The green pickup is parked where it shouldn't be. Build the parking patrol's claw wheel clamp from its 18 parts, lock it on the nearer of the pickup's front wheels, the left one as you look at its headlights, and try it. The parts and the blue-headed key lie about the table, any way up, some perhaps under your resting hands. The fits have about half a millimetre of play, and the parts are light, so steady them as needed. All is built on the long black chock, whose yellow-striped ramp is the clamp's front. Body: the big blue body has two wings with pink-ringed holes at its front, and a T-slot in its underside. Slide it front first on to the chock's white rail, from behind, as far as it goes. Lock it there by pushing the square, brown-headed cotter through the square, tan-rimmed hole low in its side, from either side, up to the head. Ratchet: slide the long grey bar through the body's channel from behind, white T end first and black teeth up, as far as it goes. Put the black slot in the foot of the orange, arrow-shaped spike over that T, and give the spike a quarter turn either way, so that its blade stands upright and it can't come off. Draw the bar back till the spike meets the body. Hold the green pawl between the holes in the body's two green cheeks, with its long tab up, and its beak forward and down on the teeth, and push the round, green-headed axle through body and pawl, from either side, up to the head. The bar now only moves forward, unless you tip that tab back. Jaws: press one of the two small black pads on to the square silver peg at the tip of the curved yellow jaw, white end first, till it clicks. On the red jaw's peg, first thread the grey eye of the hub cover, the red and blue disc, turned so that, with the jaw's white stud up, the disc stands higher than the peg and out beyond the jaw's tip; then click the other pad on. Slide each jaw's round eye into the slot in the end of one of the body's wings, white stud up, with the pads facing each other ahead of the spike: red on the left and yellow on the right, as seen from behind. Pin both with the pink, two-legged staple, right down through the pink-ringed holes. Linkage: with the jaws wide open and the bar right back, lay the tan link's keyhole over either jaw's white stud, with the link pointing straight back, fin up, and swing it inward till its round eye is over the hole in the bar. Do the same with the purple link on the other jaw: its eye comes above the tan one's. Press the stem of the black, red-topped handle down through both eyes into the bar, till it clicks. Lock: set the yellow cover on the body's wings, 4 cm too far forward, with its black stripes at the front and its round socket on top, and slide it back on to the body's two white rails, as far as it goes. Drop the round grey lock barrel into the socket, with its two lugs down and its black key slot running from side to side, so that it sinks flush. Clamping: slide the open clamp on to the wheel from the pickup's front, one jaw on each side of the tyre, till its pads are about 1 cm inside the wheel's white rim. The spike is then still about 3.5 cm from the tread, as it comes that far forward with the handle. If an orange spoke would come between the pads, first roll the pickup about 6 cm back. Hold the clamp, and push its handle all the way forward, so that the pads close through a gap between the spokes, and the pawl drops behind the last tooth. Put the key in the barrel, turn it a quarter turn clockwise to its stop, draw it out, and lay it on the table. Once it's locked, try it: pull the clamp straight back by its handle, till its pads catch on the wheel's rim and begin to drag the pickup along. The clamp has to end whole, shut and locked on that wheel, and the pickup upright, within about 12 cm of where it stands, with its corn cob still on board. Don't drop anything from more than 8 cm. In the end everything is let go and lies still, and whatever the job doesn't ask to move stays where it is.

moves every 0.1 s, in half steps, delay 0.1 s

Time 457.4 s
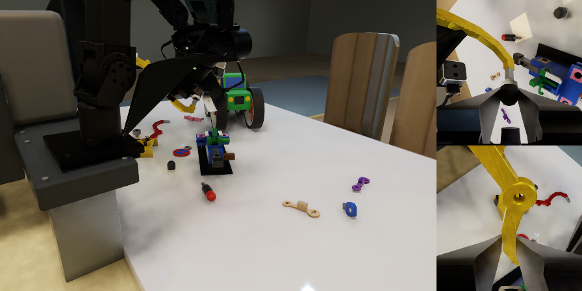C522 R472545442445564554539463584015 L486551460527569433485572568021

R514510499496502492490
R514510499496502492490
R514510499496502492490
R513510497496502492490
R513510497496502492490
R511510499495502493490
R510510498495502493490
R511510496495502493490
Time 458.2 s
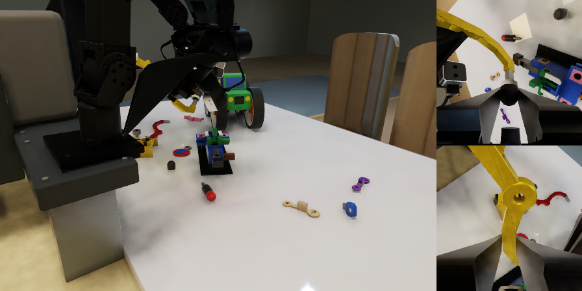C522 R472545443446565554539463584015 L486551460527569433484572568021

R511510496497502495490
R511510496497502495490 L501502498498498499490
R510510498497502495490 L503502500
R510510498497502495490
R508510496497502495490
R508510496495502496490
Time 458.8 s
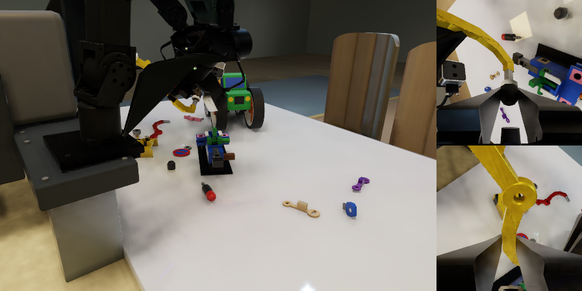C522 R472545442446565554539463584015 L486551460528569433484572568021

R508510496495502496490
R510508498497502495490
R508508499497502495490
R508508499497500495490
R510508498497502495490
R510510498497502495490
R510510498497502495490
R510508498497502495490
R510508498494502495490
R510510498495502496490
R510510498497502495490 L500504497501500498490
R510510498497502495490 L499506494
R510508498497502495490 L497506495
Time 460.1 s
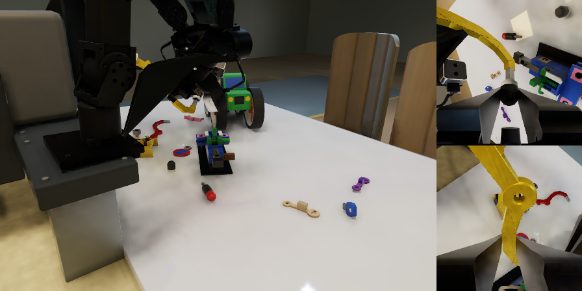C522 R472546442446565554539463584015 L487551460528569433484572567021

R510508498497502495490 L497504497
R510508498497502495490
R510508498497500495490
R510508498497500495490
R510508498497502495490
R508508496497502495490
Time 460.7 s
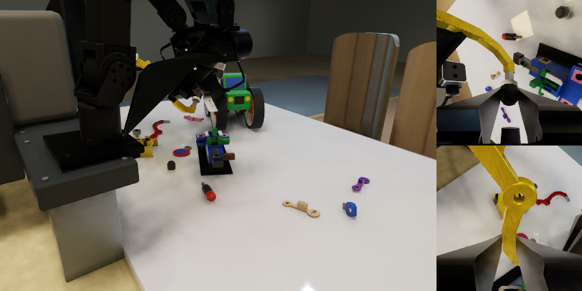C522 R472546442446565554539462584015 L486552459528569433484572567021

R508508496497502495490
R510508498497502495490
R510510498497502495490
R510510498497502495490
R510508498495502496490
R508508496494502495490
R510508498497502495490 L499502494
R510510498497502495490 L498506490498502499490
R510510498497502495490 L499504492
R510508498497502495490 L500502497
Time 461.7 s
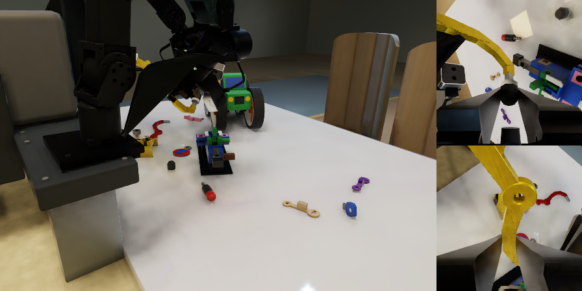C522 R472546442446565554539463584015 L486552459528569433485572568021

R508508496497502495490
R508510496497502495490
R510510498497502495490
R510508498495502496490
R510508498495502496490
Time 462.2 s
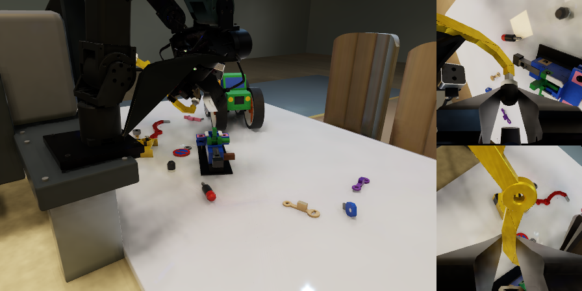C522 R472546442446565554539462584015 L486553458528569433485572568021

R510508498497500495490
R510508498497500495490
R510508498497502495490
R510508498497502495490
R511508499497502495490
R508508499497502495490
R508508499497502495490
R510508498497502495490 L498504493
R510508498497500495490 L496508489
